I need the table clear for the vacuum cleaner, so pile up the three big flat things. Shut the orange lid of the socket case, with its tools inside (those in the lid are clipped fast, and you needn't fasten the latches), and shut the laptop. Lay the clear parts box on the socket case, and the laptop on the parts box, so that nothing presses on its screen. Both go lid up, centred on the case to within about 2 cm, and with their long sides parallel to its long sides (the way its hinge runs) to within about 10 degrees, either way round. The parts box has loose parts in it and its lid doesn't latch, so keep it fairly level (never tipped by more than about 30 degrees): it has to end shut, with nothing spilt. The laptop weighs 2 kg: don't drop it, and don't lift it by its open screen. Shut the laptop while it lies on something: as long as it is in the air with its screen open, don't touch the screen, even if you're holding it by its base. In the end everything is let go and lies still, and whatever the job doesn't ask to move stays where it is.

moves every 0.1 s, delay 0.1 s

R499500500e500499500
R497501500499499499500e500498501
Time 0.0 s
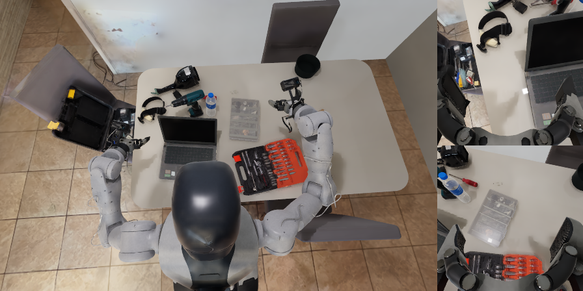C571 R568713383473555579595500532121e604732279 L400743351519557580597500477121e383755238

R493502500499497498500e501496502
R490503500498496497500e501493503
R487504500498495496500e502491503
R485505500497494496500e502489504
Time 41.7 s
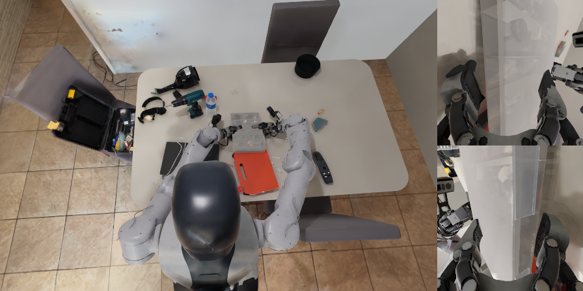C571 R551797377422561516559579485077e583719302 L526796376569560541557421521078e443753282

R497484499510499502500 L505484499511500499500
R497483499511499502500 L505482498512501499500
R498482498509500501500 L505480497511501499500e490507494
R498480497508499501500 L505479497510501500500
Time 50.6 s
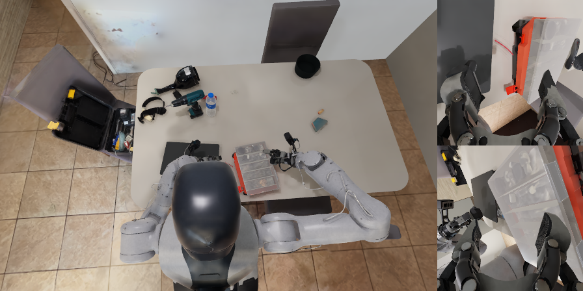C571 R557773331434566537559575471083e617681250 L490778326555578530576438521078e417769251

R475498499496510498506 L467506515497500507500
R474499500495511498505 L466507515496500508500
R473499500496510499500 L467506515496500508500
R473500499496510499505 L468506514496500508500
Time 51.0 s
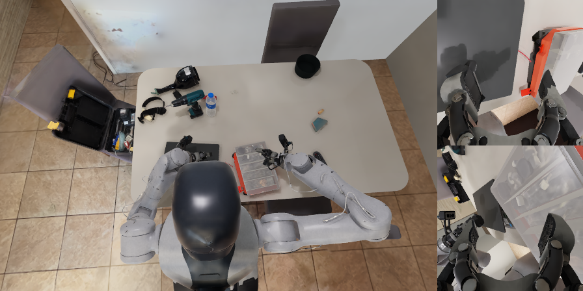C571 R548773332443570543556571457088e617681251 L477781332549583526581445522078e405764258

R472500499495511499500 L468507513496500509500
R472500499496510499500 L468507513496500509500
R472500498496510499500 L468506513496501508500
R471501497495511499500 L467507514496501508500
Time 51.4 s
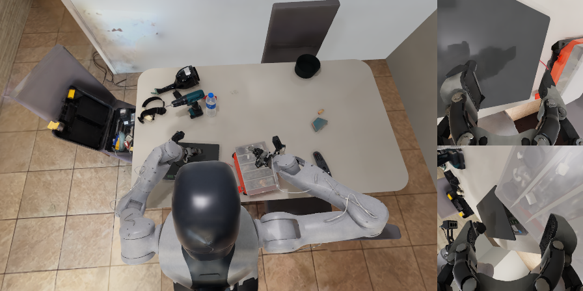C571 R539773332454575547550566444092e618686255 L464784337540589521586455524078e395756264

R471502496495511500500 L468507514497501508500
R471505492495510499506 L469507513497501507500
R471507490494510497506 L468507513496501507500
R471508489494509497500 L468508513496501507500e485477513
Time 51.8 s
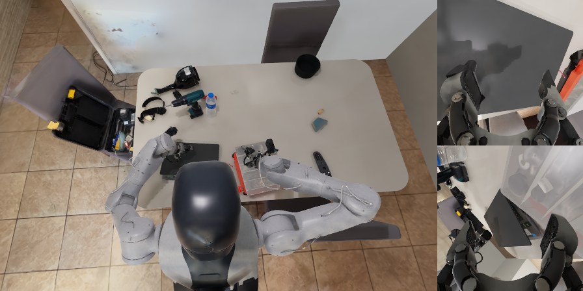C571 R529773332463578550538562432097e613686267 L451787342531594516590465526078e388748269

R469508487495508497500 L468507514497501507500
R468509485495509497500 L467508514497501508500
R468509484495508497500 L469507513496501507500
R467510483494509497500 L469507513496502507500
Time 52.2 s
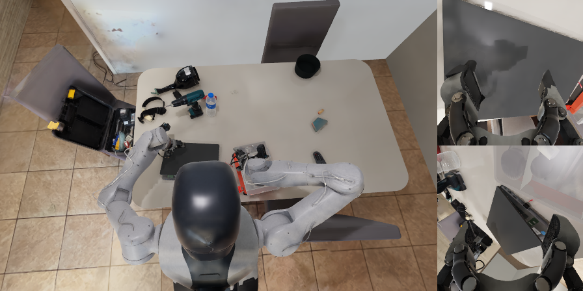C571 R518776328474582550528556422098e600681285 L439791347522597510594476526078e384740274

R465510482494510497500 L467508514496501507500
R466510482495508497500 L470507513497501506500
R466510481495508498500 L475508514497501506500
R465510481495510498500 L480509515497501506500e503482516
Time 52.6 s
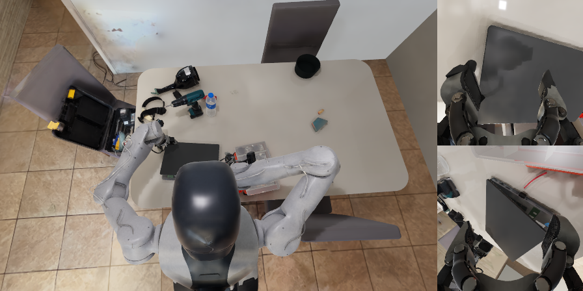C571 R507779322485587548516550415098e583682299 L426794352513599506596486525078e384734278

R466509482495509498500 L485509514497501505500e505483517
R468512484495509498500 L488509516498501505500
R472514488496509498500 L493510516498501505500
R475513489496507498500e469526513 L497510515498501504500
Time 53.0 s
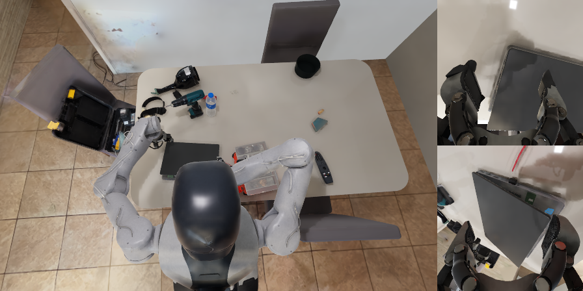C571 R496784317495590544504544410098e567687307 L421798358506600502597493525078e386730284

R483509491497504499500e483523508 L500506510e508488513
R487510494497503500500 L500505508499501502500e506486511
R491511497498503499500 L496505508499501503500
R492510497498504499500 L498505508
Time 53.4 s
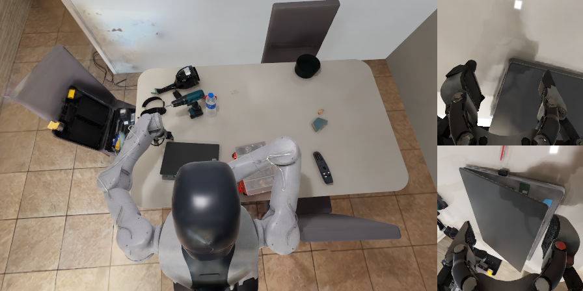C571 R491787316499591542500542409098e560694310 L419801362503600500597497525078e390727289

R493509496498503500500 L501504507499501501500
R494507497 L501503506e506490508
R495506497499501500500 L501502505500501502500e504489508
R495506498499502499500e494511502 L498502505
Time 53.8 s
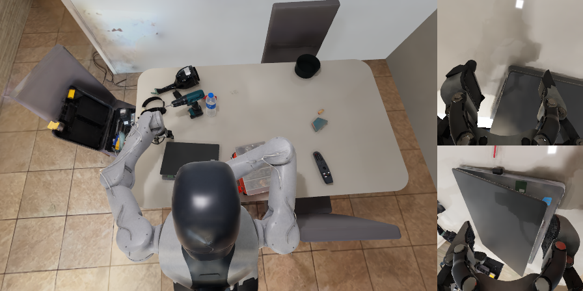C571 R488790316500591540497540409098e557697311 L419802364502600499597498525078e393725291

R495507498e494512502 L500502504
R494506497499502500500 L501503504499501501500
R496504497 L502502503e505492506
R498502497 L503500502e502493504
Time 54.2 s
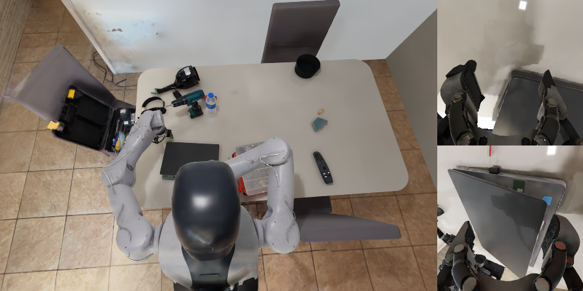C571 R487792316502592540494540408098e555699311 L419803365501600498597500524078e395724293

R499501498
R499500498
R499500498
R499500498
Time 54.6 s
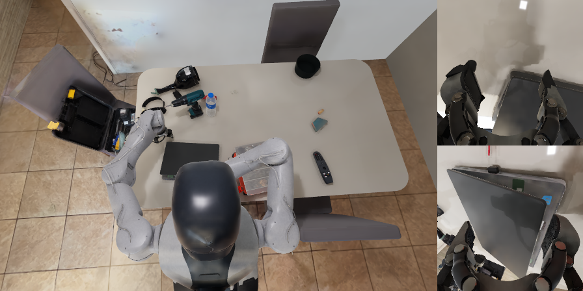C571 R487792316502592540494540408098e554700311 L419803366500600498597500524078e395722294

hold
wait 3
R500504502 L500507498
R500508504 L499513496
R500510506 L499516494
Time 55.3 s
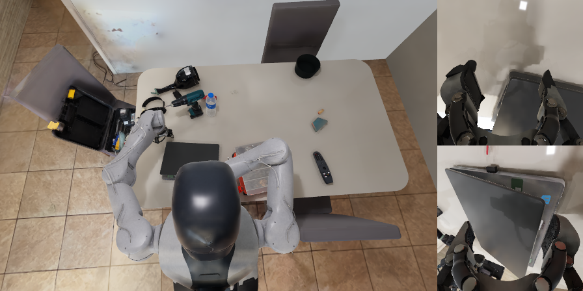C571 R487793316502592539494539408098e554700311 L419805365500600498597501524078e395723294

R500509506 L500515494
R501505507 L500510493
R501503508 L500506492
R500501509 L499503492e491495496
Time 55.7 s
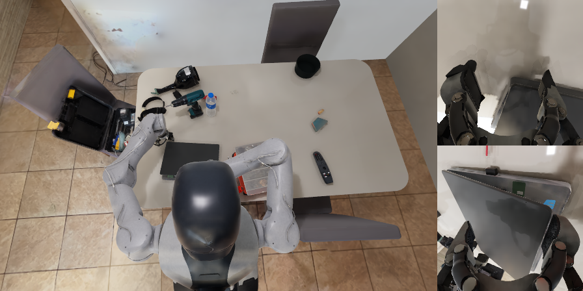C571 R487796318502592539495539408098e554702311 L419809363500600498597501523078e394725292

R500499510 L499502493e491493497
R500498512501499500500 L495501494
R500497514501498500500 L493502493
R500496517502496500500 L490502490
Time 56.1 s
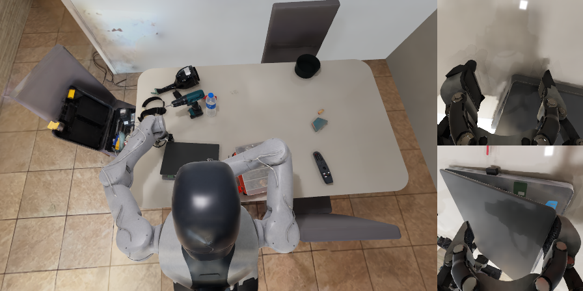C571 R486796319502593537498537407100e555702311 L418809361500600500597500523078e391723291

R501496519503494499500 L487503487
R500496523503492499500 L484504483
R500496525503491499500e509497499 L482505480498500500500
R500500500500500500500 L500500500500500500500
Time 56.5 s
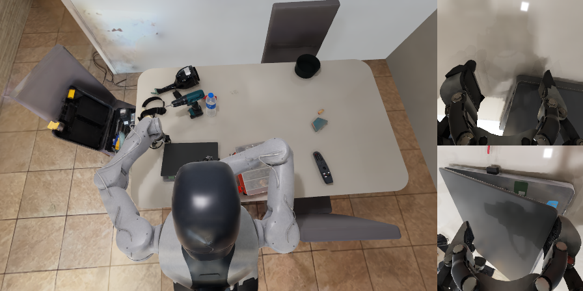C571 R486796321499593536511536407100e556701311 L413808358500600501597500523079e387723288

R500500500500500500500 L500500500
R497501495499496500500 L502499500
L495499498
R501499502
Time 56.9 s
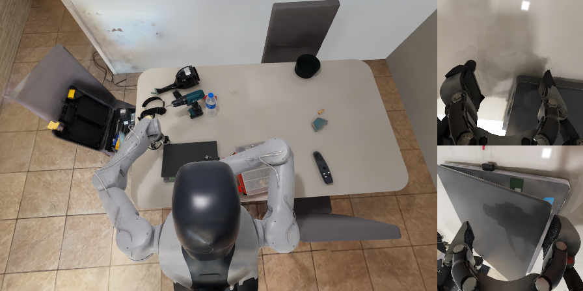C571 R486796321499593536511536407099e556701311 L413808358500600500597500523079e386723288

R501499502
R501499502
hold
hold
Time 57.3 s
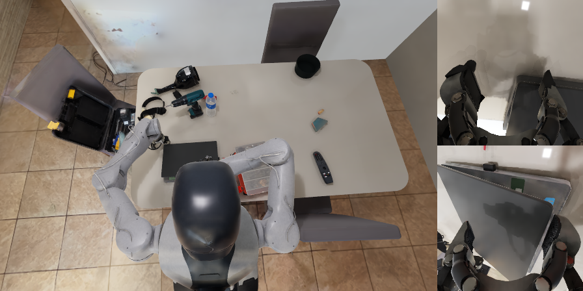C571 R486796321499593537511537408099e557701311 L413808358500600500597500523079e386723288

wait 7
R507498505502503500500 L498501501499500500500
R514495510505506501500 L495502501498500499500
R511495511504504500500 L497503499
R505496511 L500503496
R501496512 L503504494
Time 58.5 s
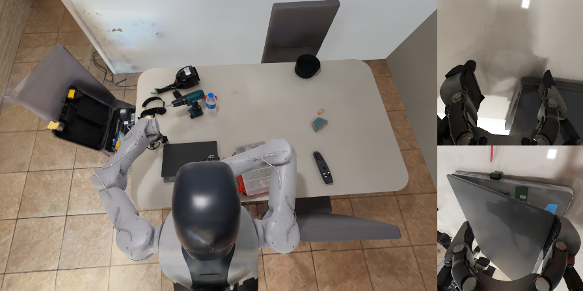C571 R489795323500592540507540409099e559700311 L412809358500600499597500523079e386723287

R501496512 L502504493
R500496512 L501504491
R500496513502500500500 L499504490e495495498
R500495515503498500500 L497504487e493494497
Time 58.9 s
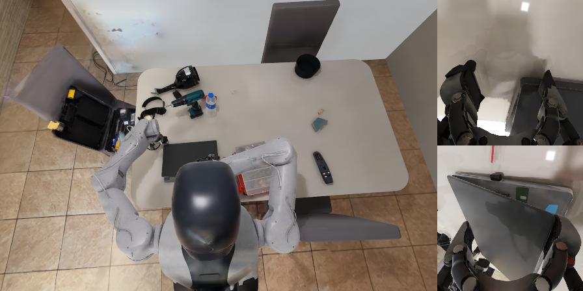C571 R490795324501592539509539408100e559700311 L411809358501600501597499524079e384722286

R500495516503497500500 L494504484497502501500
R500495518503496500500 L492505482497502500500
R499495519504495500500 L492505481497502500500
R499494520505494500500 L491505479497501500500
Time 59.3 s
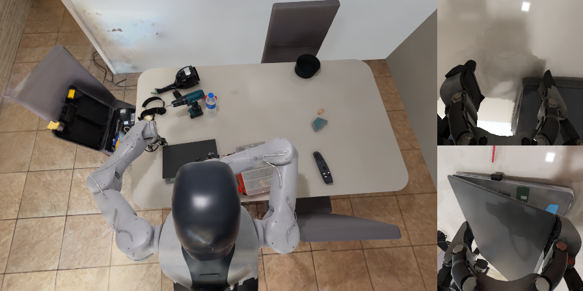C571 R490795327498592540517540410100e560698310 L408809355500600501597499523079e381720284

R499494520504493500500 L492505477497501500500
R499494521504493500500 L493505477497501500500
R499494521505494500500 L494505477497502499500
R499494521505494500500 L495505477497502499500
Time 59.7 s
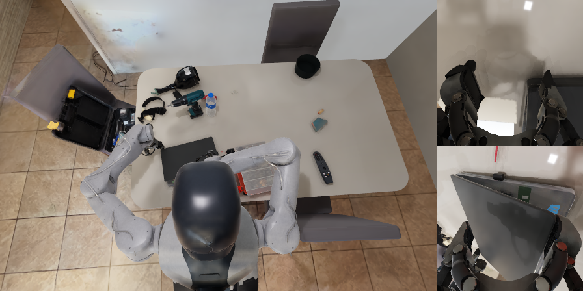C571 R490794332495591542528542414101e561697310 L404809349500600502597500522079e376720279

R498494520504493500500 L497505477497501499500
R498494521504493500500 L499505477498501499500
R498494521505494500500 L500505477
R498494522505494500500 L501504477499502499500
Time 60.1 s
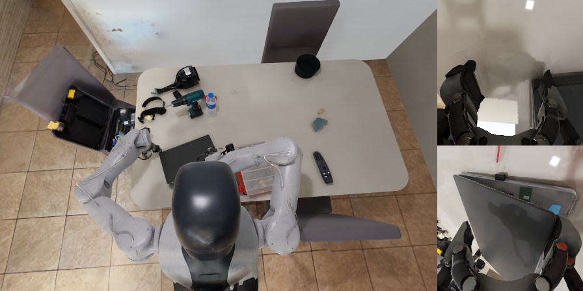C571 R489794336491589544538544419101e562695310 L401809344499600503597500522079e372719274

R497494521504493500500 L502504478
R497494522504494499500 L503504478499502500500
R496493522504494499500 L503504478499502500500
R494493521505494499500 L504504477500502499500
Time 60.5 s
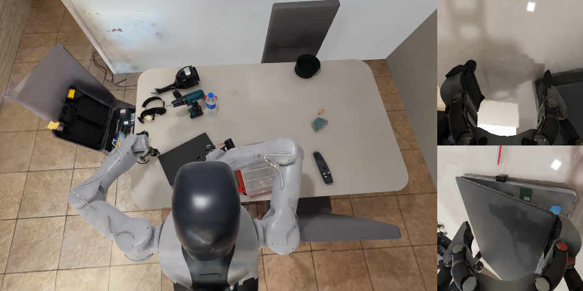C571 R489794341488589544548544424101e562693310 L399809339498600506598501521078e368717269

R494494521505494499500 L504504477
R493494520504493499500 L505504477499502499500
R492494520504493499500 L506504477
R491494520505493500500 L506504477499503499500
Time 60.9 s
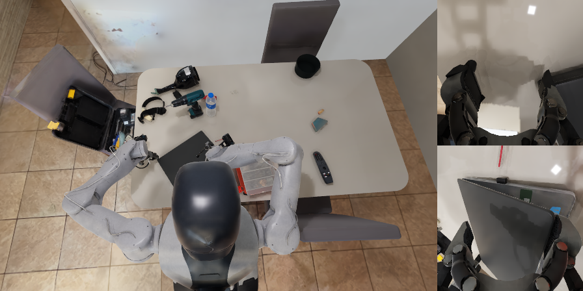C571 R487794346486588545557544431101e561692310 L398808334497600509598501521078e365716263

R490494519505493500500 L506505477499503499500
R489494519504493500500 L508505476499502498500
R489494518504493499500 L508504476499502498500
R488493518505493500500 L509504475499502498500
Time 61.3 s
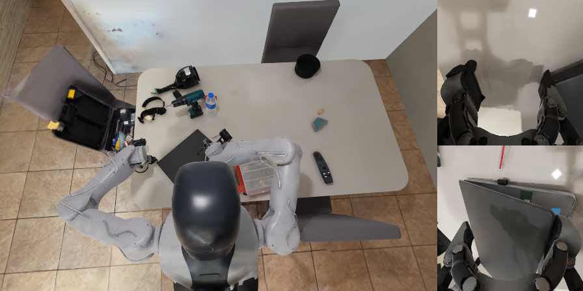C571 R485794351483587546565545439101e559692310 L397808329496599513598501520077e363714258

R487494517505493500500 L510504477499502499500
R486494517504493500500 L512504479499503498500
R485494515504493500500 L510501484501503499500
R484494514504492500500 L510501484501502499500
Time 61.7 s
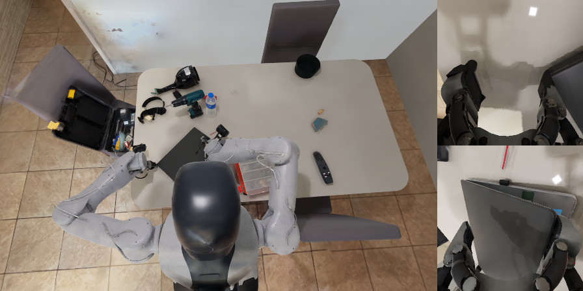C571 R482794356480586548572546448101e556691310 L397809322496599514598501519077e361713253

R483494514504492501500 L510501484501502499500
R483495513504492501500 L506500487502502500500
R484495512504492500500 L504500487502501500500
R484496511503492500500 L504501486502501500500
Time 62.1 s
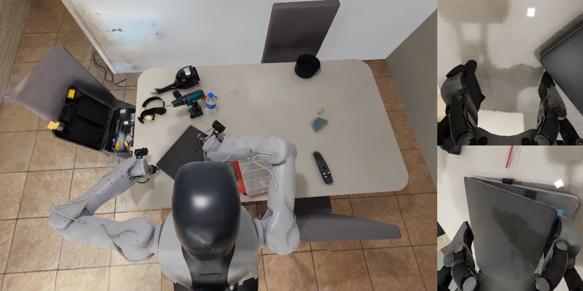C571 R478793360476584549578547458101e553691310 L401809317497599517599500517077e360711250

R483496511503492500500 L503501486502501500500
R483496511504493500500 L504501486502500500500
R482497509504492500500 L505500487502500501500
R481498508504492501500 L506500487502501501500
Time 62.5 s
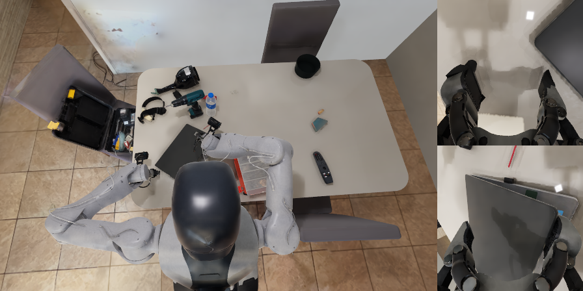C571 R473793364472583549582547468101e550692310 L402809312497598521599500517077e359710246

R481497508504492501500 L506500488502501500500
R481497507503492501500 L505501488502501500500
R480497506503492501500 L506501487502501500500
R480497506503492501500 L507501487502501500500
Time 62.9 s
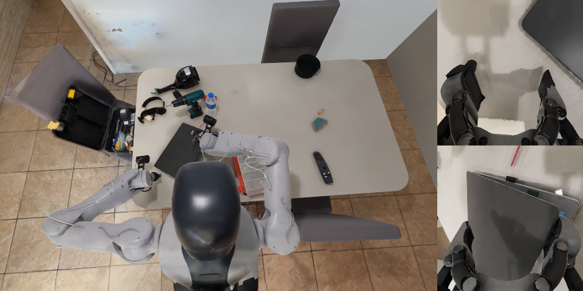C571 R468792367467581549585547478101e546692310 L404808309496597525599500515077e358708243

R479498505503491501500 L508501487502501501500
R478498505504491502500 L508501488502500501500
R479498504504492502500 L509500489502501500500
R479498502503492501500 L509500489502501500500
